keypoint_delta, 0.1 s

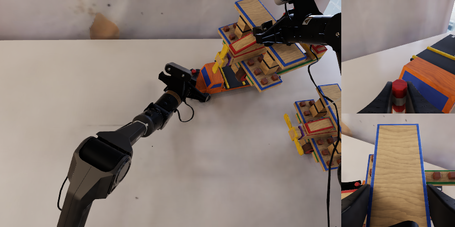R 239 522 525, -34 65 68, 91 4 41, 63. L 71 750 552, 50 26 83, 85 0 -52, 14. Camera 845, 0 88 48, 100 0 0

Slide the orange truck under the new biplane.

R498528545550503524479503482 L500500500488500507512500493
